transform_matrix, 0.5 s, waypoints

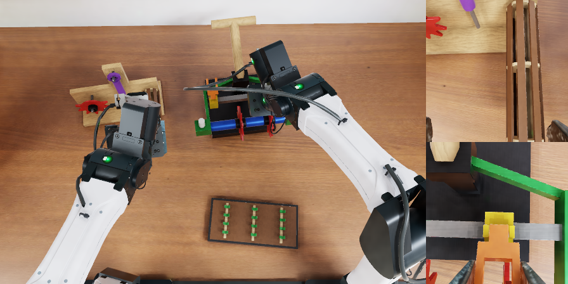R 421 -65 163, 49 8 -87, 13 -99 -1, 25. L 332 217 181, 63 19 -76, 14 -98 -12, 69. Camera 25 41 881, 37 2 -93, 0 -100 -2
right matrix: 0.859 0.135 0.493 0.421 0.111 -0.991 0.076 -0.065 0.499 -0.011 -0.867 0.163; gripper: 0.025
left matrix: 0.767 0.144 0.626 0.332 0.031 -0.982 0.188 0.217 0.641 -0.125 -0.757 0.181; gripper: 0.069

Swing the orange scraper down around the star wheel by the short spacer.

right matrix: 0.859 0.127 0.497 0.424 0.105 -0.992 0.072 -0.074 0.502 -0.009 -0.865 0.166; gripper: 0.014
left matrix: 0.767 0.144 0.625 0.332 0.031 -0.982 0.188 0.217 0.641 -0.125 -0.757 0.181
